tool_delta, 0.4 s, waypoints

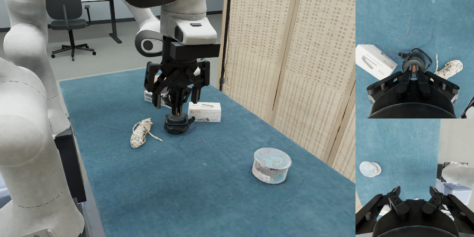R -1 292 569, -7 100 0, -92 -6 -39, 85. L 0 498 908, 0 100 0, -77 0 -64, 10. Camera 580, 0 51 86, 100 -1 0

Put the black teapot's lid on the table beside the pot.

L499500482500500500490
